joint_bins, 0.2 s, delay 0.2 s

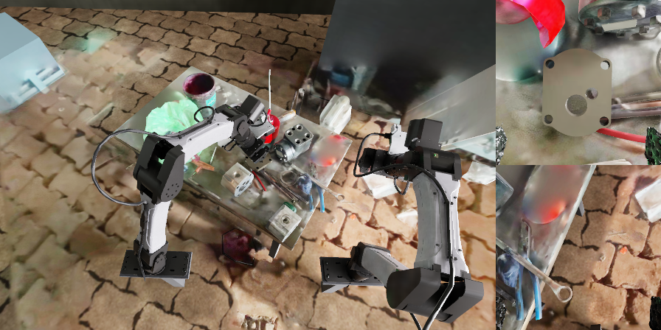R joints -13 61 66 -65 -8 -1, 250 -338 218, 52 3 -86, -14 -98 -12, 93. L joints -36 117 97 -49 5 12, 378 16 100, 25 -29 -92, -76 -65 0, 94. Camera -172 25 876, 53 1 -85, 3 -100 1

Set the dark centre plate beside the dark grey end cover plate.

128 128 128 128 128 128 255 128 127 127 129 128 128 255
